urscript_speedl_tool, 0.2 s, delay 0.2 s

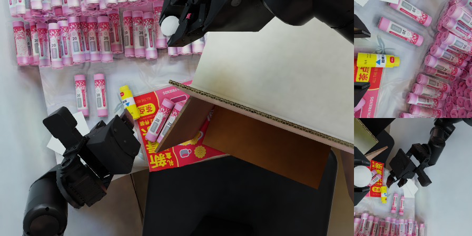R -159 476 100, -65 58 -48, -43 23 87, 28. L -405 765 -46, -14 85 51, 91 -9 40, 65. Camera 867, -31 95 -5, 95 31 0

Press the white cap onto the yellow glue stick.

speedl(in_tool([0.000, 0.000, 0.000, 0.00, 0.00, 0.00]), a=5) # right
rq_move(226) # right
speedl(in_tool([-0.012, 0.007, 0.039, 0.06, -0.05, 0.09]), a=5) # left
rq_move(95) # left
